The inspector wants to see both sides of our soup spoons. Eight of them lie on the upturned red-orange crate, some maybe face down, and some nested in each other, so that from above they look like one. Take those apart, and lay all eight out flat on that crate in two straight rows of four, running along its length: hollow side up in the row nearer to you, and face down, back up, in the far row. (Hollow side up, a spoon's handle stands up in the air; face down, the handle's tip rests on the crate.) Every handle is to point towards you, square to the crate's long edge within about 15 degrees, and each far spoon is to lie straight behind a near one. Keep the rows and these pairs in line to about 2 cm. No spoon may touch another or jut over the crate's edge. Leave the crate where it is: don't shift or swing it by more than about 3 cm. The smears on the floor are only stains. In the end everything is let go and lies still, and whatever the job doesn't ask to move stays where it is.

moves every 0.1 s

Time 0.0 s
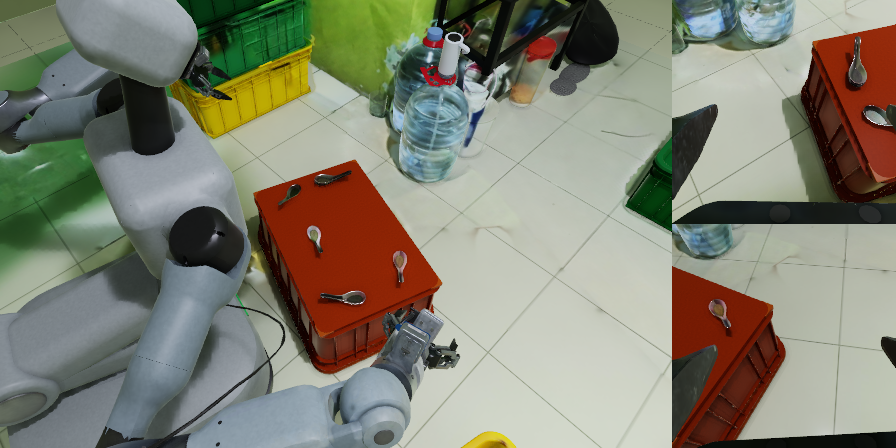C552 R542698342544560567583501444102e422665267 L417696528580558516519501402102e302665447

R497502505502500501460 L503505502499499500460
R494503510504500503460 L507511503499497500460
R487507523509499506460e500486497 L515523505498494501466e499489509
R483510533512498508470e501482495 L521532506496492501485e499486515
R475519541514497512482 L526545502494490503495
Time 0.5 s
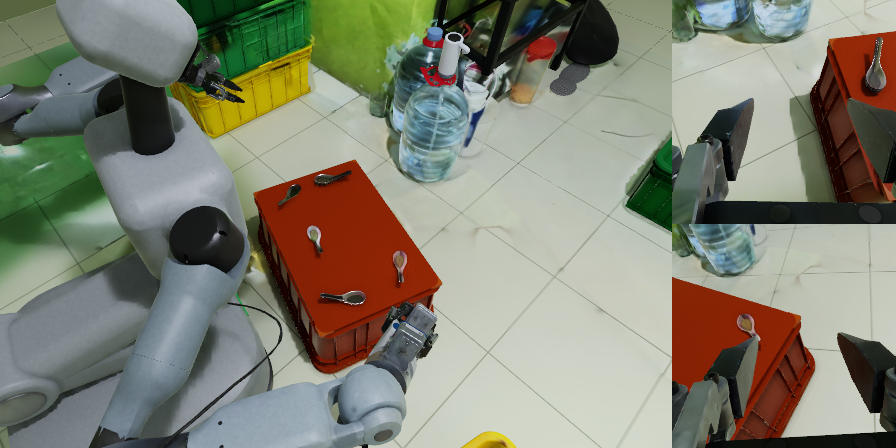C552 R536701352538553576583517447050e423662266 L422707532577560523530498405060e302664451

R473518547516497514491 L530551502493488503500
R472517551518497514500e512494496 L535550493492488503500e509504533
R472516551518496514500e517491494 L534548489491487504500e511499538
R469521549516496515500 L532548478490487506500
R471519549517496514500 L532545472489486506500
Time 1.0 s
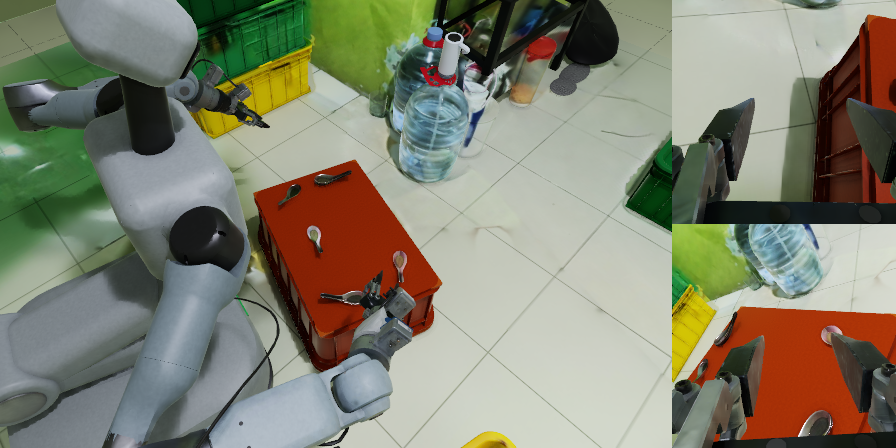C552 R522709377522535591577552462045e430662265 L437732530564570532555488418059e309667469

R471517550518495514500 L532538462489486507500e528499556
R473518549517495515500e533515499 L530534457490485509500e539483573
R474518548516496515500e536519502 L525530450491486511500
R473518548516495515500 L523527446491486512500
R472518548516494515500 L519521445493487513500
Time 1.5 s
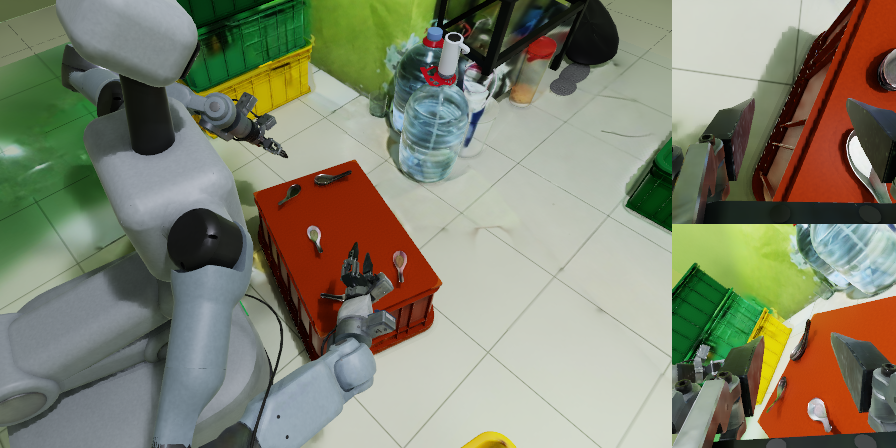C552 R508717401508510599562578487045e444674268 L448747512542584535578487438059e330665500

R473518548516494514500 L519520439493483515500e574626489
R474518549516494514500 L528516427493484514500e608561538
R475517549517493515500 L535508425494488512500e648472580
R478515544515494513500 L519504448499490513500e641432581
R481515538512495511500 L504506463501490515500e631422568
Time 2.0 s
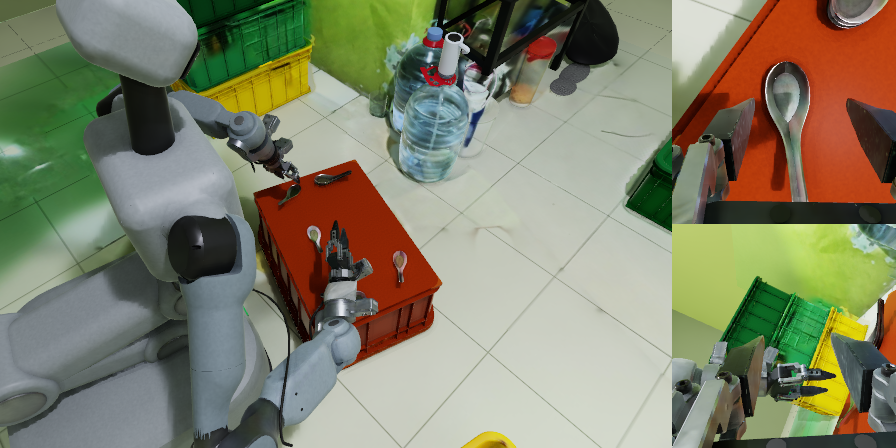C552 R495724424498483598541590516045e450698281 L459753487528592528588488454059e358683509

R487511526508496507500 L492503485505491514500e604424552
R492508517505497505500e496522521 L486501504507493512500e576430537
R498504508502499502500e496511511 L485499516508495509500e547447522
R500502503 L492497516506497504500e520472509
L498498506
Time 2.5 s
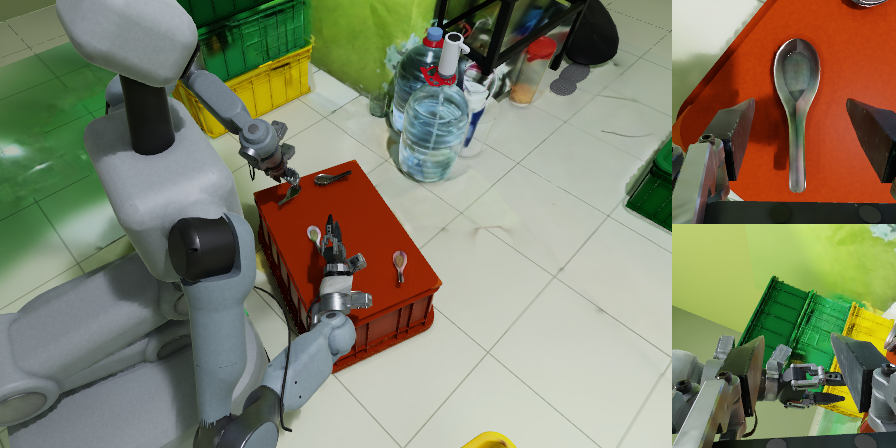C552 R492726430496476597535591523045e449707289 L456754485515593534592500460059e382665521

hold
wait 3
L501503502
L502506503
L503514507
L504520510e505495501
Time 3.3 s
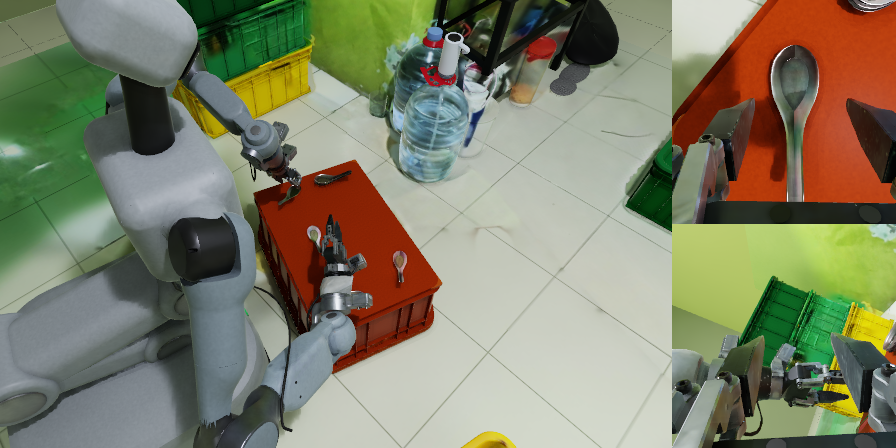C552 R492726430496477597535591523045e449707289 L457757487516593534592499460059e382665521

L504525512500501501500e506495501
L506524514
L503520510
L501516506
L500510502
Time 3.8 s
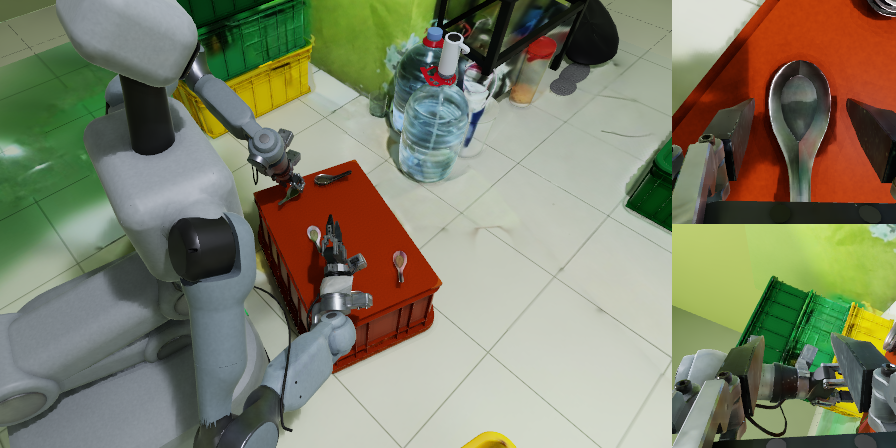C552 R492726430496477597535591523045e449707289 L459766491515593534591500459059e384665521

L500506501e507495501
L500504500e507494501
L502501501
L501500500501500500470
L501500500500500500469
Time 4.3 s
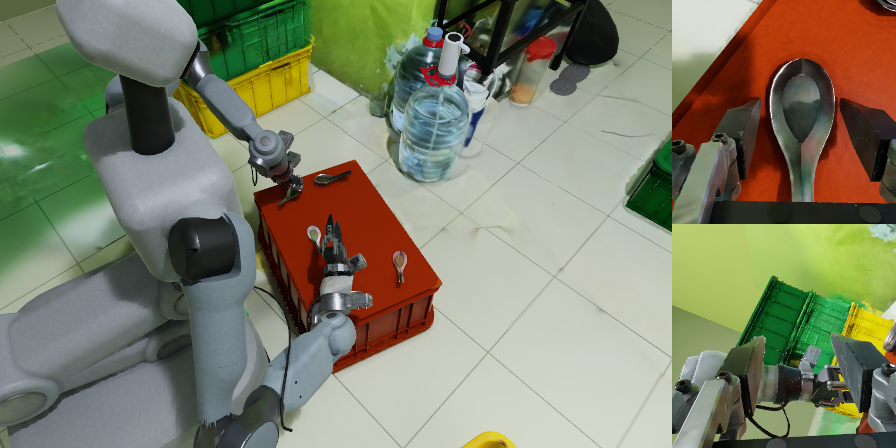C552 R492727430496477597535591523045e449707289 L459768491515593535591501459044e385664522

L501500500500500500478
L501500500500500499491
L501500501500500499492
L500500500500500500492
L499496500
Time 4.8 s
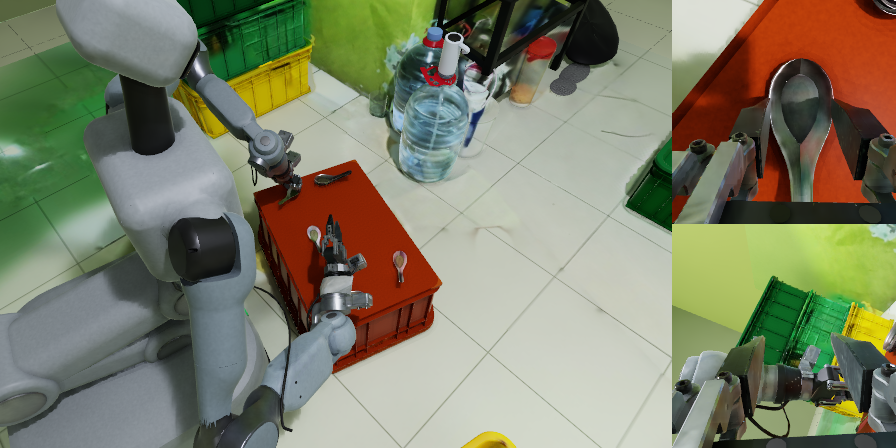C552 R492726430496477597535591523045e449707289 L459767492515593535591500459038e385663522

L500491499
L503479499
L505471499
L510470496
L513473493e513484503
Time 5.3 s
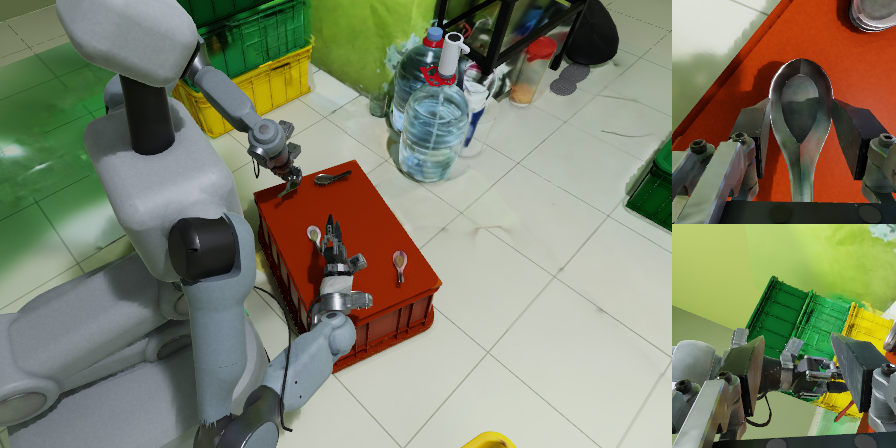C552 R492726430496477597535591523045e449707289 L460757490514593534592501460038e385660522

L513482492e518484502
L512489496
L505497498
L503499500
hold
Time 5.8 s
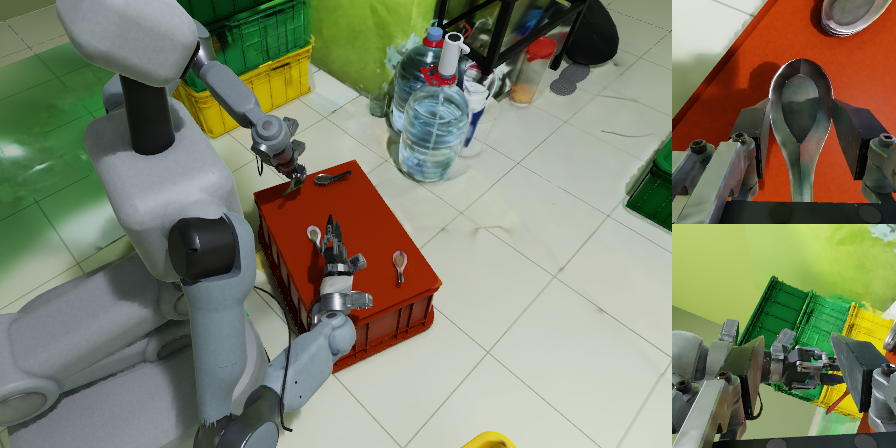C552 R492726430496477597535591523045e449707289 L464753489515593534591500459038e389656523

hold
L503497498498502498490
L506494497495503496490
L511488494490507491490
L516484491487510487490e450487499
L518479488484512483490e438487494
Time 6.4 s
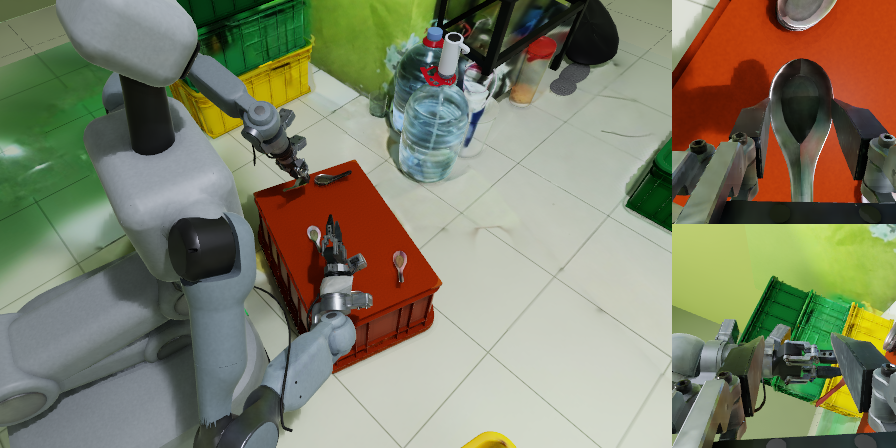C552 R492726430496477597535591523045e449707289 L469749485532593516584480449038e374653522

L521477486482514481490
L521476488482514480490
L520477489483513479490
L519478490484512478490
L518480490485512478490
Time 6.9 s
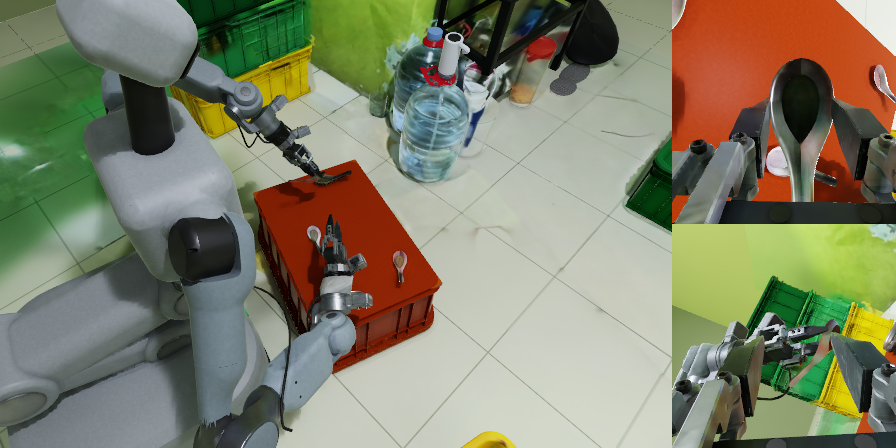C552 R492726430496477597535591523045e449707289 L482735476566571477551435444038e351649516

L518482491485511477490
L518483491486510477490
L517485492486509477490
L518484489486509475490
R500498507 L518485491487507475490e524528506
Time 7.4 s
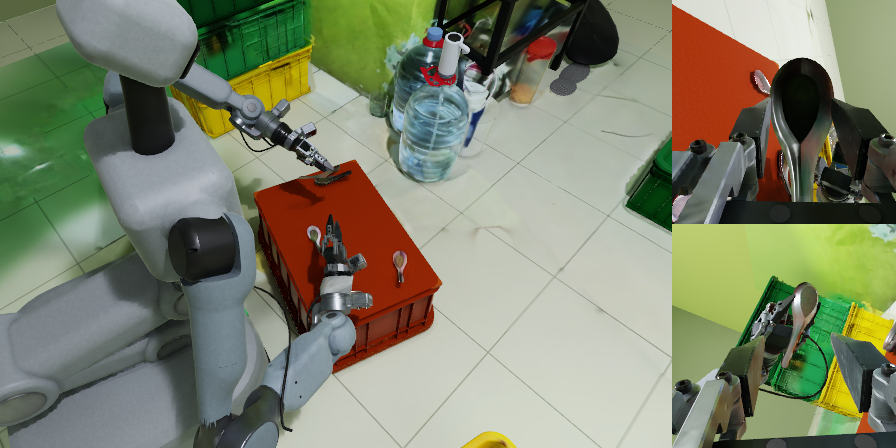C552 R492727431496477597535591523045e449708290 L492722469582526449503409459038e355654517

R499496514 L518485491488506475490e529535505
R498490530 L518485493489504476490
R498486542 L516489493490503479490
R498482549 L511494496493502486490
R498483549 L507498498496501492490
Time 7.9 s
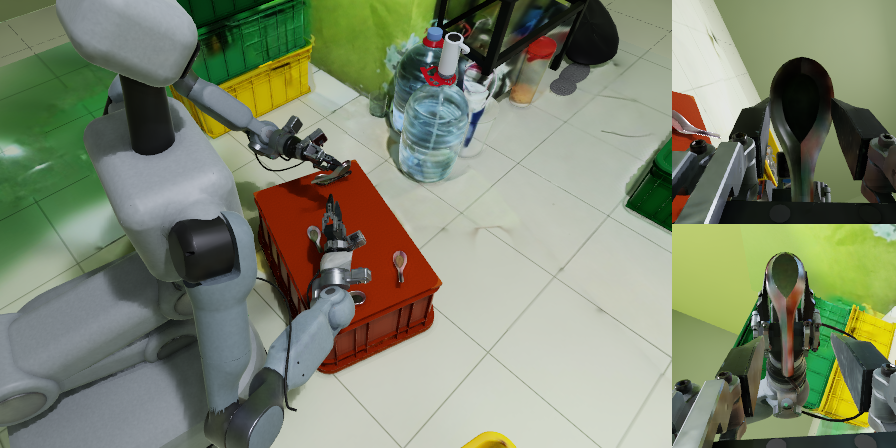C552 R492723448497477597535591522045e450715299 L500714465581487442467409475038e369668519

R497485542e500521532 L504499501498500496490
R498488534e499517528
R499492524
R500494518
R499498511
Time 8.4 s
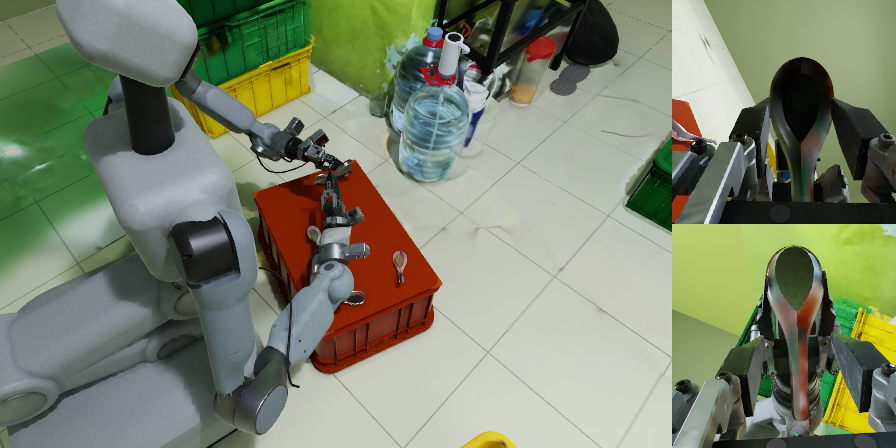C552 R491718462496477597535591523045e450722310 L500714465580484442465409476038e370670519

R499498507
R500500503
hold
R500500501500500500463
R500500501500500500463
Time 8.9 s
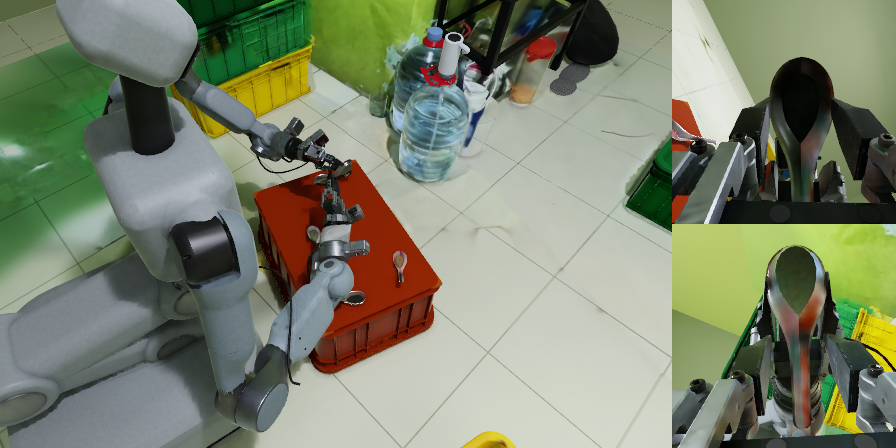C552 R491718463496477597535591523027e450723311 L500714465580484442465409477038e370670519

R500500500500500500473
R499500500500500500491
R499500500500500500491
R499500500500500501491
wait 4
L499500500500500500522
L498500501500500500522
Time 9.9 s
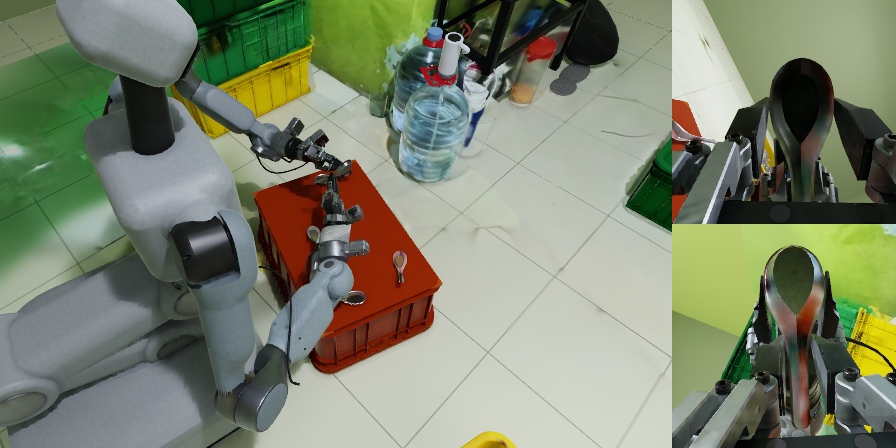C552 R491718463497477597535591523018e450723311 L500714465580484443465409477041e370670519

R501501494 L495501504500500500517
R503503489499500499490 L491501506500500500505
R513510478494502497490 L484505512501500501500
R520513470490504496490 L478507516502500502500
R530518464483506495490 L478513521507500505500
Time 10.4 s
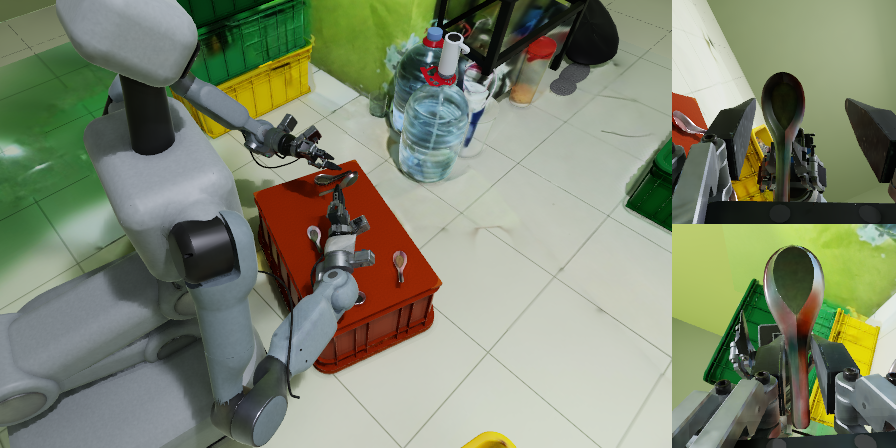C552 R497724453500488599538592511018e452718303 L494716470581487442467409474058e365666518

R536521463478506493490 L481516522511500508500
R537520468474507491490e519471466 L490517522517499512500
R534520473472507491490e523473473 L497519519521499515500
R526517481471506492490 L501517517523501516500e481484496
R524516486471506493490 L502516517524501517500e486489497
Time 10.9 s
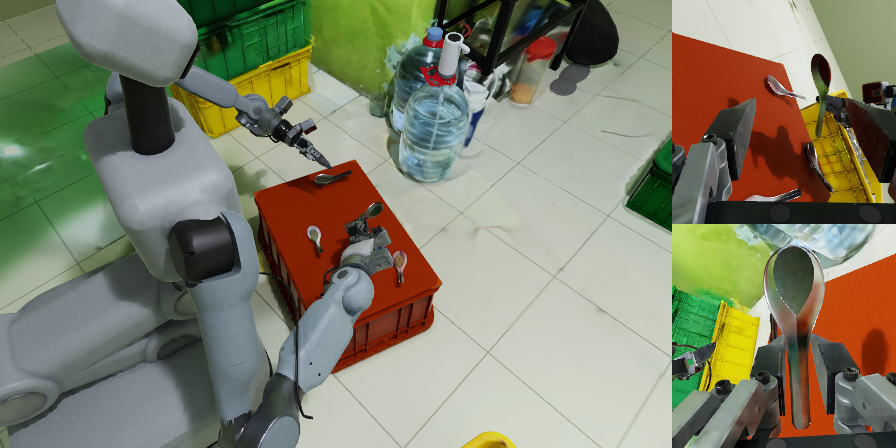C552 R514738439513538592548579461018e461707292 L490729481579529446491418443058e356657518

R520512494471506493490e539497510 L503515518524501517500
R518512499470505493490e549503523 L502517516524503517500
R511512505469504493490 L504516517524504517500
R510511509470504494490 L505517516523505517500
R506510514470504496490e552519578 L505517516523506518500
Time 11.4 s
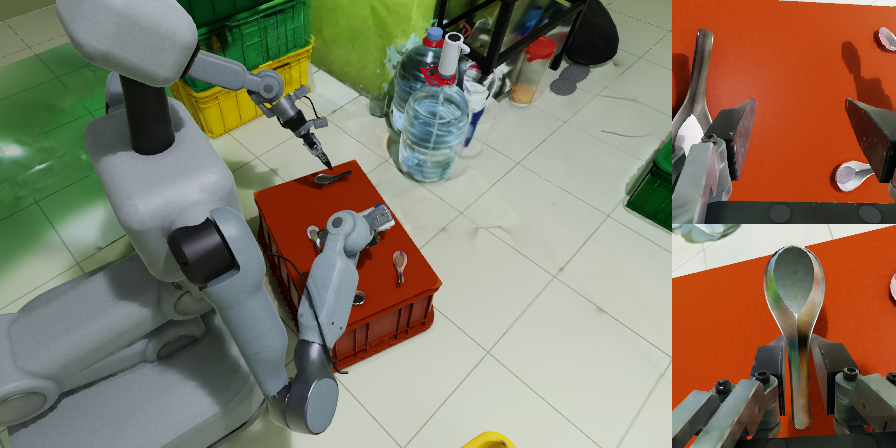C552 R521748437527579555547539421018e481712310 L490741491558574465511450414058e363653519

R508511516469504496490e555508586 L504518517523505519500
R507516516472503496490 L505517518523506519500
R505521515477503497490 L501520521523507521500
R513528502482502495490e571436536 L499519525522506520500
R514530499488501495490e529470525 L499516525519505517500
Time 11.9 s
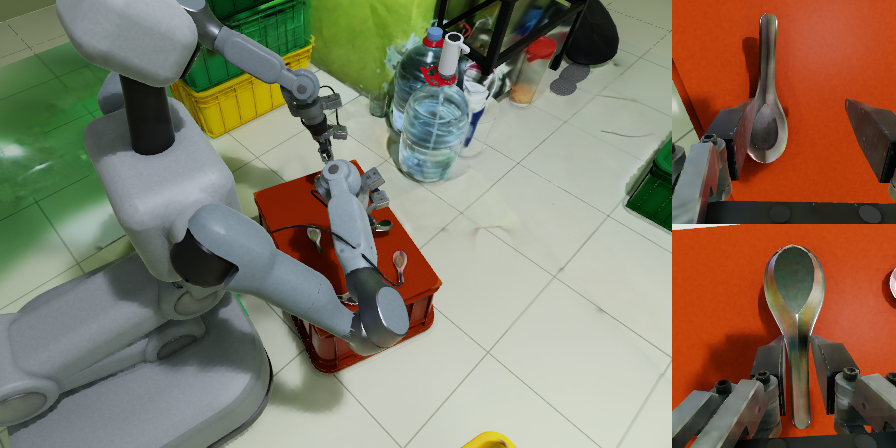C552 R522759443533592519544503410018e513697339 L492751499526596492512489401058e393635523

R506530499495501499490 L498512518513503512500
R503524500 L498508513509502508500e536476488
R504515498 L498504508504501504500e521481491
R501509498e509488502 L500500504
R502503500500500499527e513483504 L499499504
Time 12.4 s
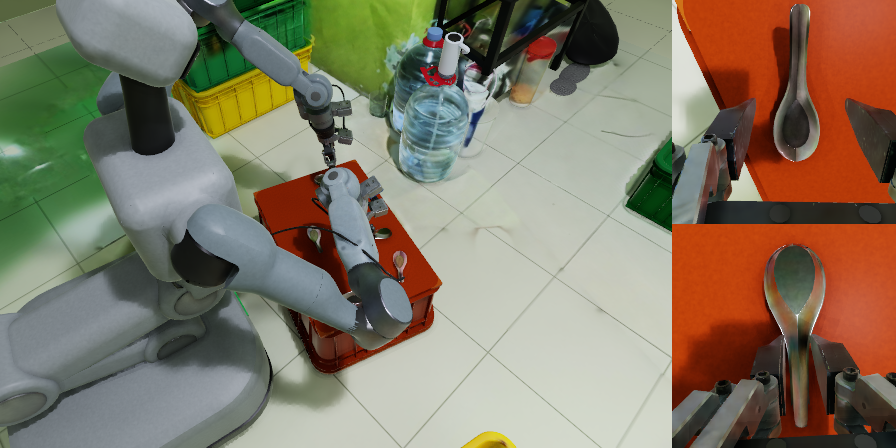C552 R522767443533593517543501410020e515695342 L491754503516599501510500400058e409625519

R504502499499500499527 Le510484493
R504501498499500500522 Le510484493
R504499500500501500507 L499499503
R503499500 L498500501
R503499500
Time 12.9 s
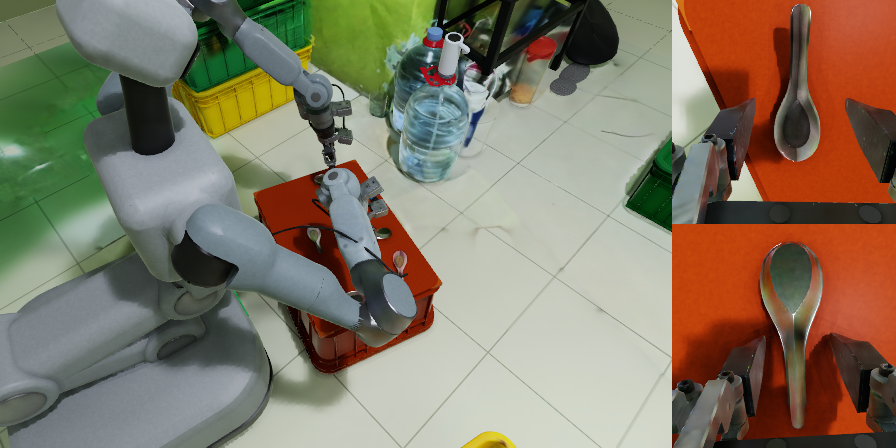C552 R522768443533593516543500410043e517693342 L491754503516599502510500400058e411622517

R503499500
R503499500
R503499500
R503499500
R503499500
R502499500
hold
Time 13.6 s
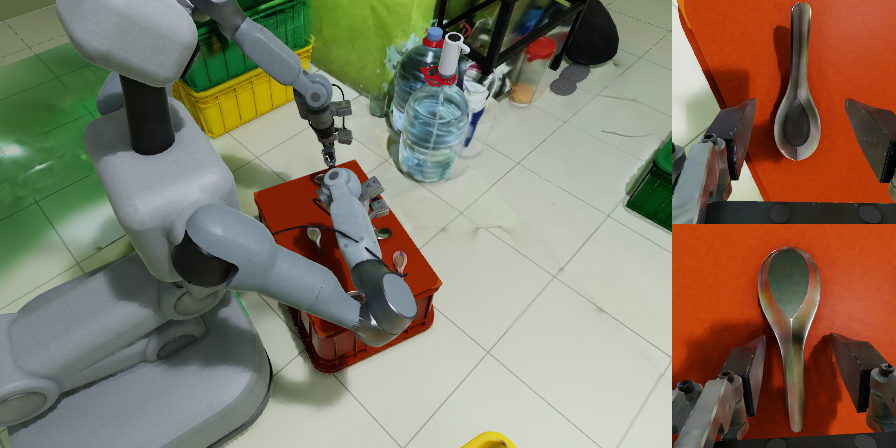C552 R523768443533593516543500410044e517692342 L491753503516599502510500400058e411621517

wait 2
R500495500 L497502500
R500490500 L494504500
R499479500 L487509499e503491496
R497471498e514477501 L482514499e504489495
R493470489500502501515e515472494 L479517499
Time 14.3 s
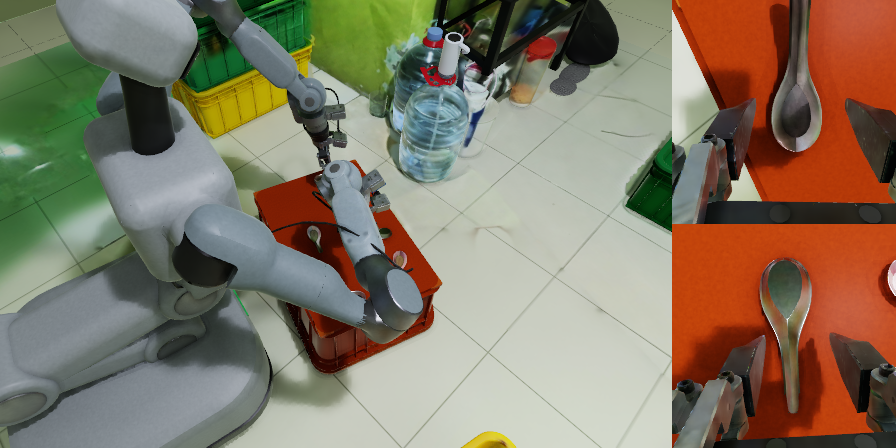C552 R522759441533593515541500409045e520687341 L486757502517599501510500400058e412619516

R490473478500503501515 L480519499
R480485463500505503511 L485517498
R475492453500508504500e506475469 L488515499e509497496
R471498446499509504500e505472466 L495509500e513492493
R471498445499508504500 L497505501
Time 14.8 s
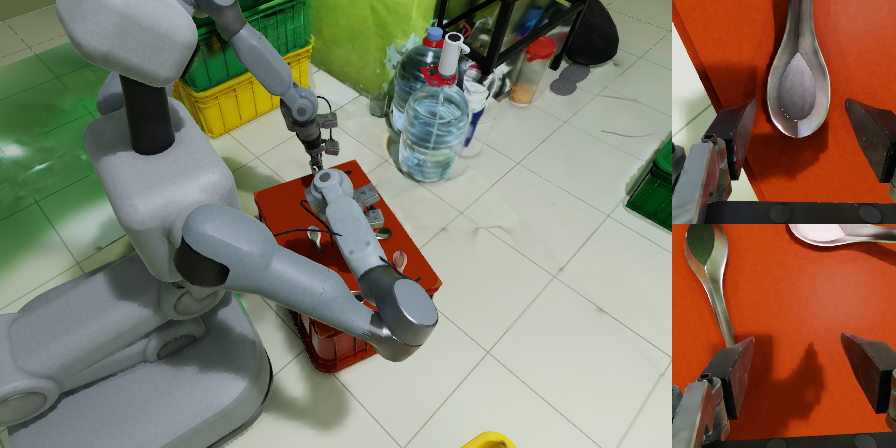C552 R514753420530595510527502404058e523676328 L481764501516599501510500400058e414619515

R469500444498508505500 L499502501
R469501443498509505500
R470501449498508505500e491481465 L500501501500500500471e509492494
R472501454498507504500e491480469 L500500501500500500471e511490492
R482499469499504502500 L500499503501500500479
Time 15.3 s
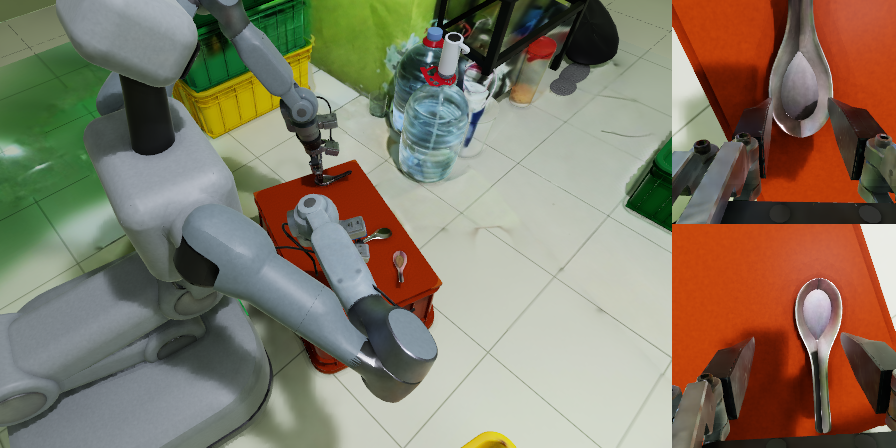C552 R502754395525597503512500401058e519668311 L481764501516599501510500400035e416616513

R487500479500503502500 L500500502501500500494
R492501491 L500496501500500500494
R494501496e505488503 L500490500500500500494
R496501500e508486507 L500479499500500500504e497480493
L499472497e495474491
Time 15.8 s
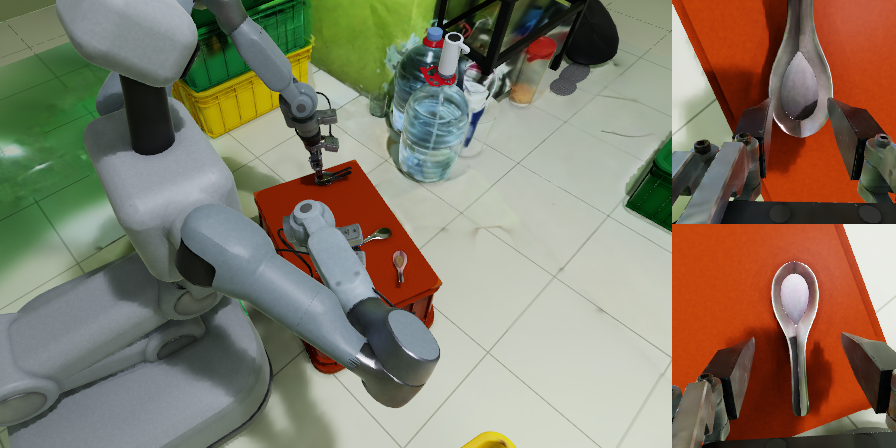C552 R500754391523597502510500400058e519663308 L481758501516599501510500401035e416612512

L500471493
L498475489
Re506488506 L498484488
Re507485507 L499491489e505487491
L499497493e507491492
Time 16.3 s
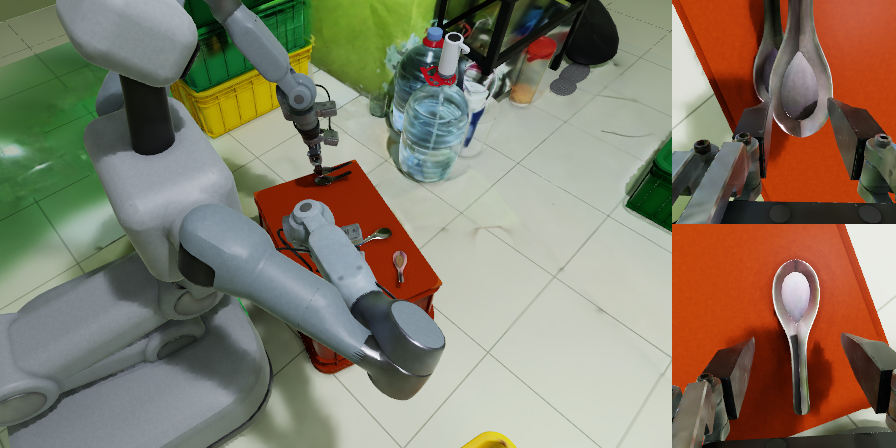C552 R500754391523597503510500400058e521660310 L481750497516599501510499401035e414604509

L499499498
hold
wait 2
L500500499500503500500
L500500498500507500500
L499500495500514500500
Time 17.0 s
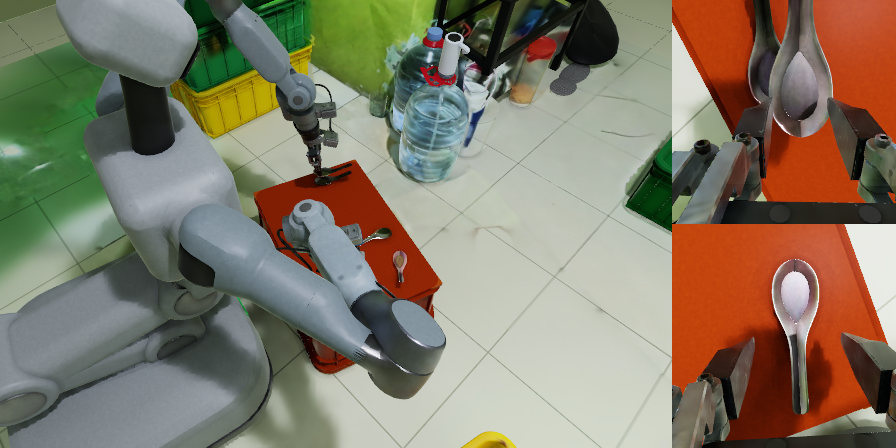C552 R500754391523597502510500401058e521660310 L481750495517599500502500400035e415603507

L499500493500519500500e507494493
L498501491500525500500e509493492
L498501491501529500500
L498501492500529500500
L500501491500529499500
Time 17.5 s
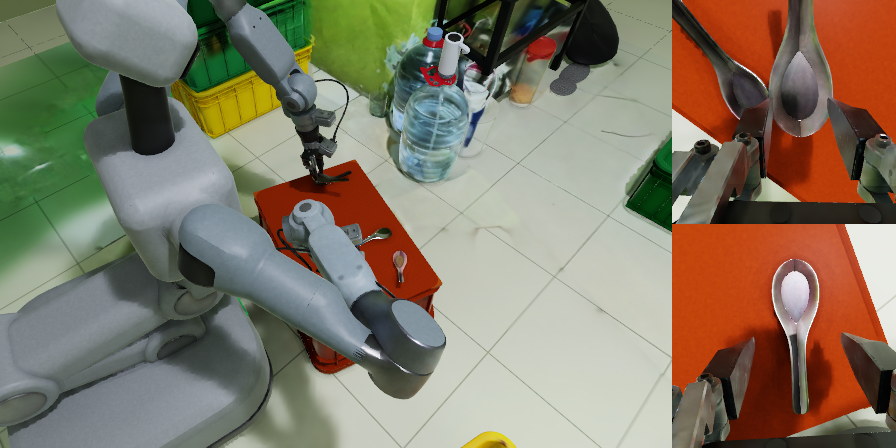C552 R500754391523597502510500401058e521660310 L480750490515599492454500411035e419601505

L500501492500529499500
L498501490500529500500
L499501492500529500500
L499501491500529500500e505504500
L499502492500529500500e504506502
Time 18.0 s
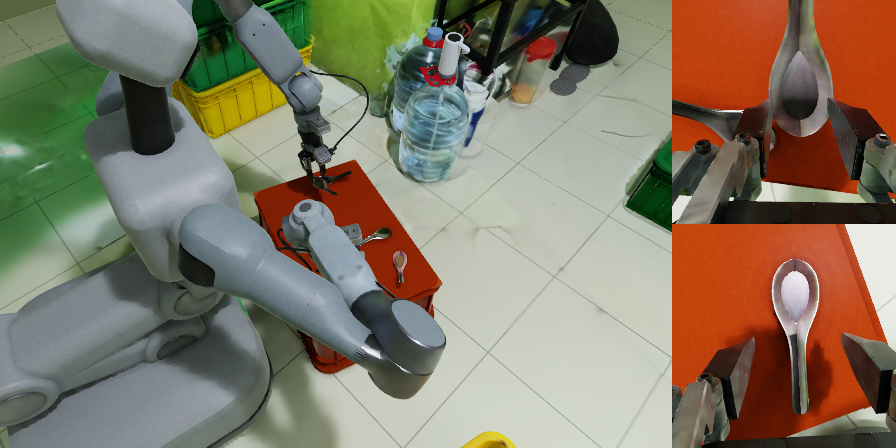C552 R500754391523597502510500401058e521660310 L479750485509598485415500448035e423600502

L500502488498529500500
L500502489499529500500
L500502490500529500500
L499502490500529500500e508506499
L500502490499530500500e505509503
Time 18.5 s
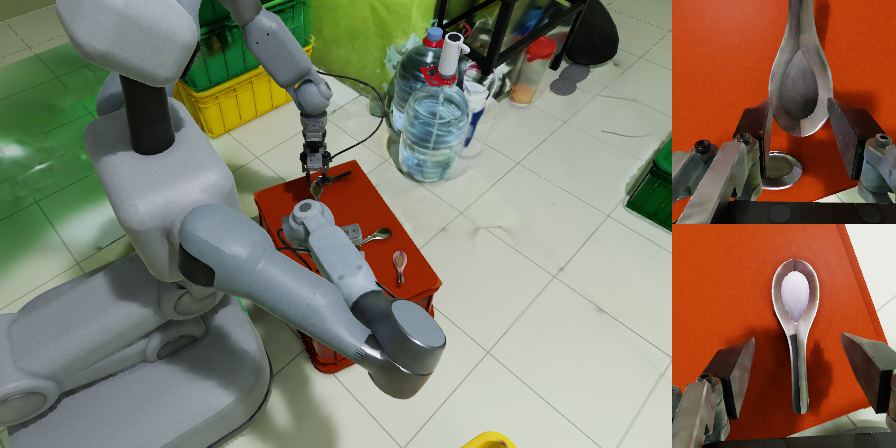C552 R500754391523597502510500401058e521660310 L478751480499598482400499500035e429602500

L501501488498529500500
L501501488499529500500
L500502488500530500500
L500502489499530500500e504512505
L500502488499529500500e501516510
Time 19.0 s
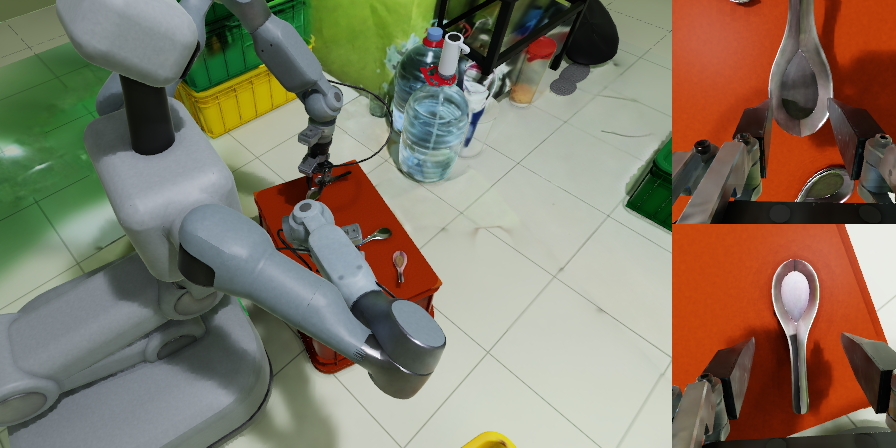C552 R500754391523597502510500401058e521660310 L477752475489598484415499553035e433605498

L501502487498528500500
L501502486499529500500
L501503488499529500500e505515505
L501508489499524500500e503522510
L501515490499518500500
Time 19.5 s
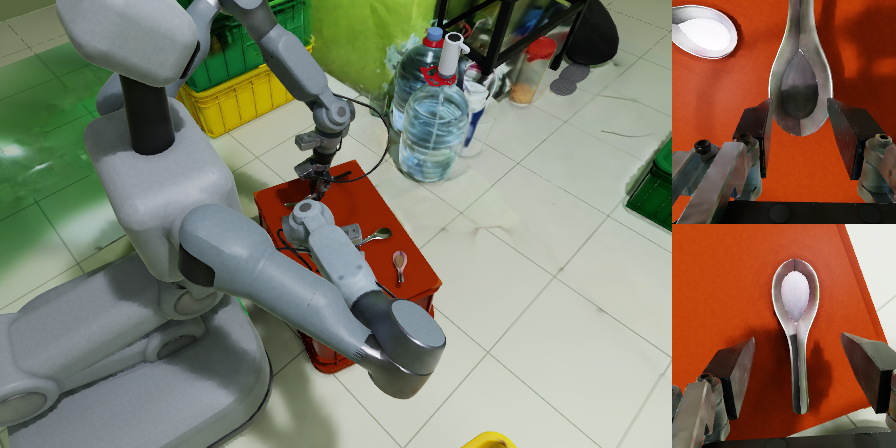C552 R500754391523597502510500401058e521660310 L477754470482598490450499586035e436612501

L500523493499511500500
L500528495499506500500e506531509
L500526498e502531511
L501521497
L502512499
